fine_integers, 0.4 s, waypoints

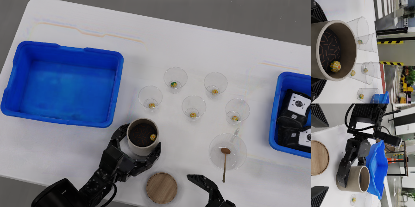R 310 21 79, 39 86 -32, 90 -43 -6, 104. L 460 118 28, 86 -39 -34, -41 -91 0, 89. Camera 149 24 1138, 34 8 -94, 22 -98 0
30996,2124,7872,-18248,-10913,-12497,10392,46010,11763,2798,23384,-5003,16402,8890

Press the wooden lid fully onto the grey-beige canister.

32219,5093,2737,-17869,-11985,-12487,10367,46008,11770,2803,23381,-5002,16407,4730
